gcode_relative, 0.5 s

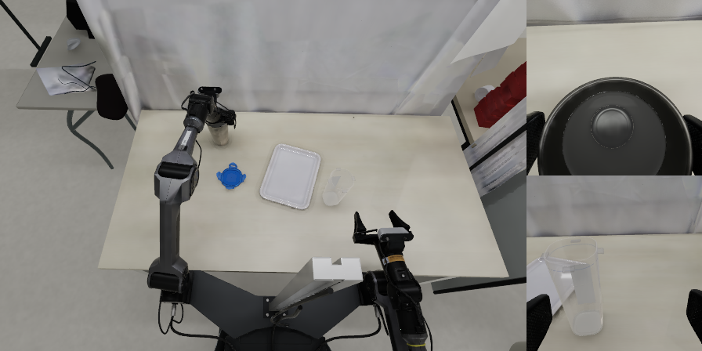R 178 -287 193, 97 8 -24, 7 -100 -3, 99. L 580 224 132, 46 -3 -89, -8 -100 -1, 98. Camera -89 48 969, 46 0 -89, 1 -100 1

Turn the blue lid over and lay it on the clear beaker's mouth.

T2 G91 G1 X-29.4 Y2.1 Z38.9 A0.7 B1.1 C-1.5 S99.4
